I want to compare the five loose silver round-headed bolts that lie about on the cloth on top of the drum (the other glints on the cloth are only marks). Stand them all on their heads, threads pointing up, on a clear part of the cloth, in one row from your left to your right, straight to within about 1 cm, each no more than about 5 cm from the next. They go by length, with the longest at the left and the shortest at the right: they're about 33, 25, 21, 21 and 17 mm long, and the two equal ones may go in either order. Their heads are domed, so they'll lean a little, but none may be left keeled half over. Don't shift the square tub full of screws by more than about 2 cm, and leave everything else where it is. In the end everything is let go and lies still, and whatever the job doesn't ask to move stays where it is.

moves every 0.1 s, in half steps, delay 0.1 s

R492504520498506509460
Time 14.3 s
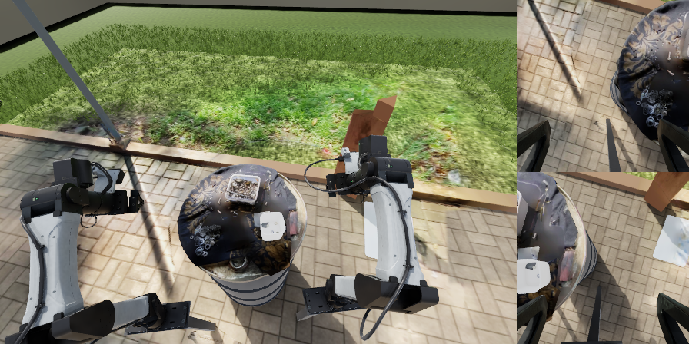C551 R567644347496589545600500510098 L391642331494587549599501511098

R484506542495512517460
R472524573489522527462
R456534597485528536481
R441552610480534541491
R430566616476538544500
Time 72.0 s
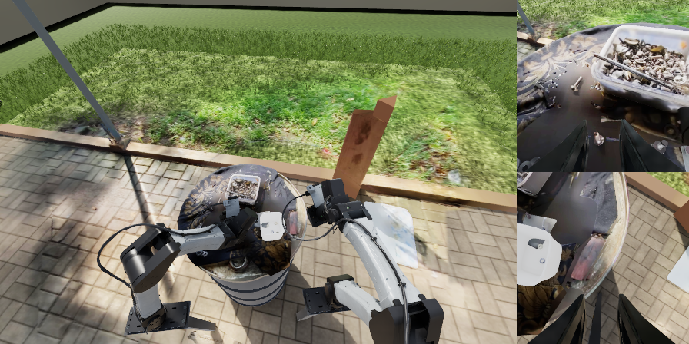C551 R547678341482587545592500538030 L466699359477553582597508522033

L495426568445536489505
L481466579436540486500
L469492580434544479500
L466516574435546472500
L464530562443544462500
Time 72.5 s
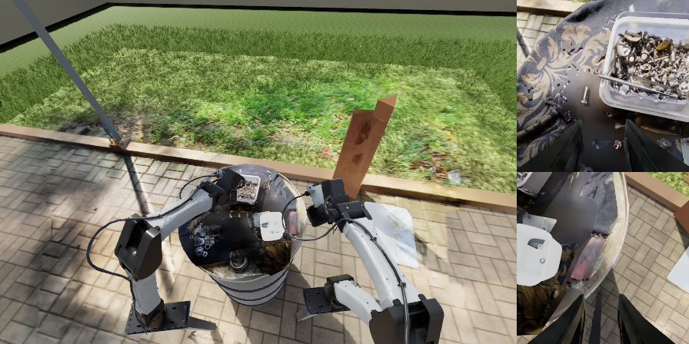C551 R547678341482587545592500538030 L458691371489584553599511503039

L468530562454540452500
L481550547466532454500
L495570536476524460500
L506578509480516473500
L506574501487510484500
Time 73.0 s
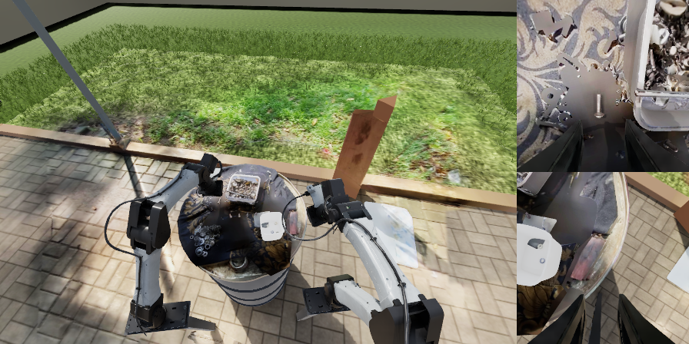C551 R547678341482587545592500538030 L447705379513597522599489490039

L502538502496506491500
L496518501499504494500
L495504505
L495500507
L493500506
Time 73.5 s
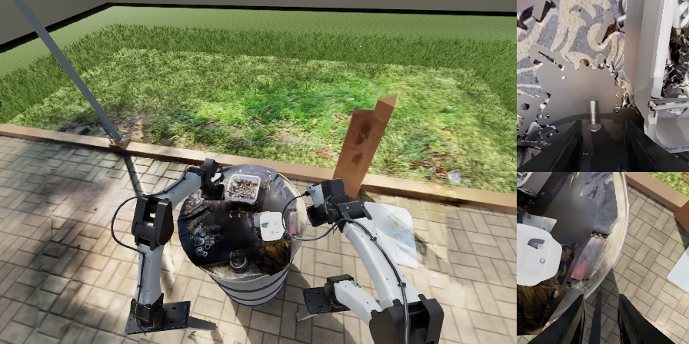C551 R547678341482587545592500538030 L449712379518597518598485487039

L493500506
L495500505
L497500505
L500500502
hold
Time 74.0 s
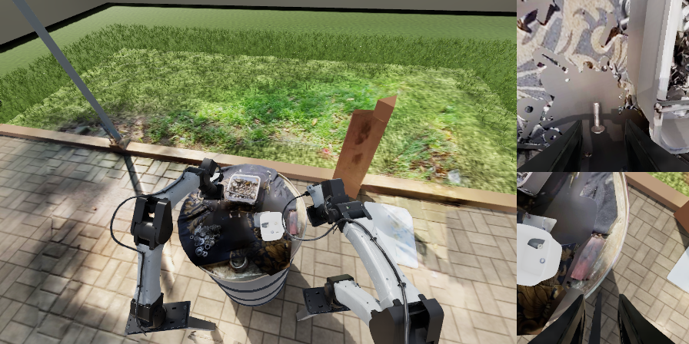C551 R547678341482587545592500538030 L448712379519596518598483487039

hold
hold
L498512500
L496522501500496500500
L495532495
L494536493496496501500
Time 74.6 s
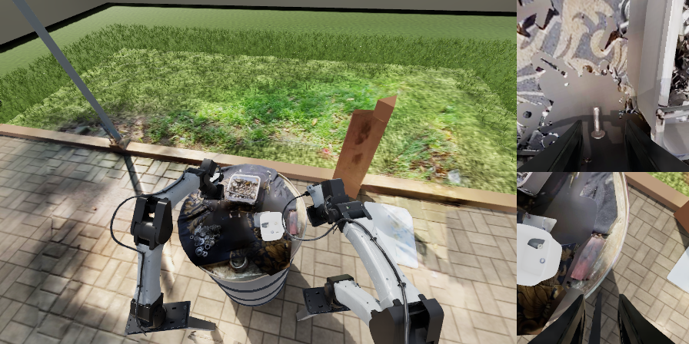C551 R547678341482587545592500538030 L448714380520596520598483486039

L495530495496496501493
L497524496496496501493
L497512496498496500486
L497510496498496500489
L499510494496496501494
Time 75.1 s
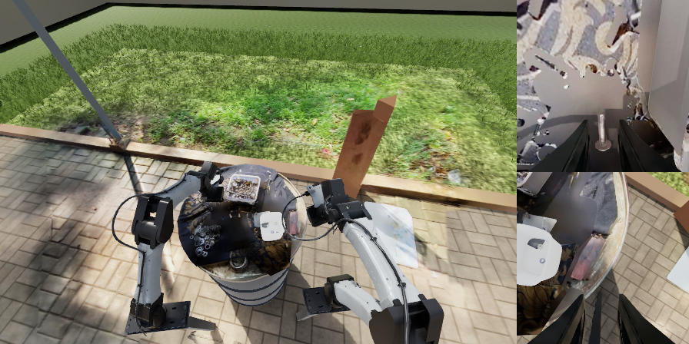C551 R547678341482587545592500538030 L447718380519596520598483487025

L501508494
L501508494
L501508494
L501508494498498500486
L501508494498498500486
L501506496498498500494
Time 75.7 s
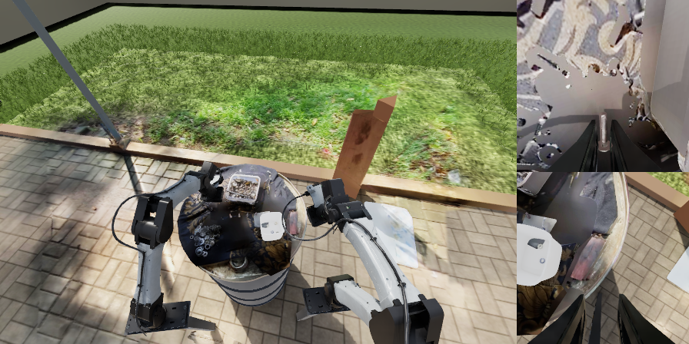C551 R547678341482587545592500538030 L447718380519596520598483488013

L501506496
L501506496
L501506496
L504462509506502499490
L508418521514504497490
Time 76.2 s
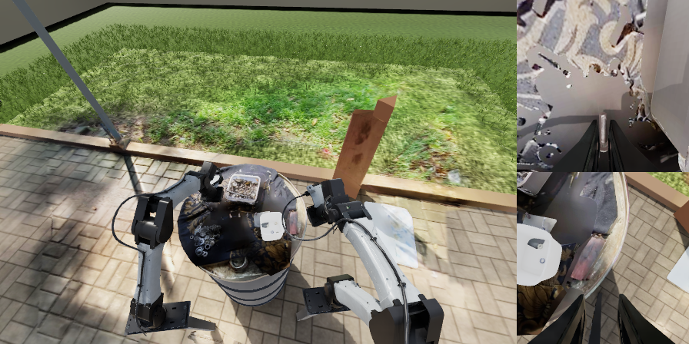C551 R547678341482587545592500538030 L447718380519596520598483489012

L521388514516516499504
L537362513520528500500
L543326501527558505500
L548300486532584508490
L552306477539612510490
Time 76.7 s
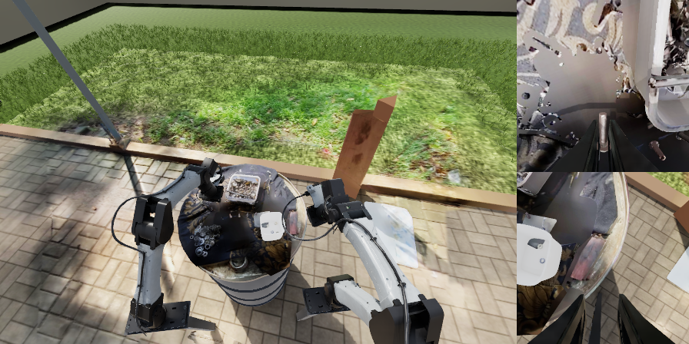C551 R547678341482587545592500538030 L448709374517598510596486477012

L552330473541630510504
L549374468539638510500
L546404464535642511500
L542452457522644510490
L541488451514644507490
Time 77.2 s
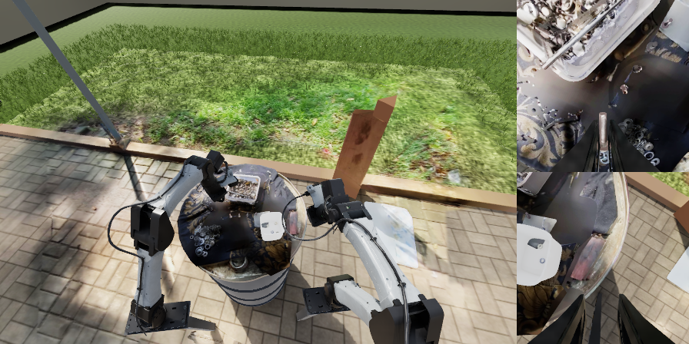C551 R547678341482587545592500538030 L456693364516599503553494415012

L541504453509644504504
L540520447503644504500
L539542443496640503500
L537558439490636500490
L531560441487622498490
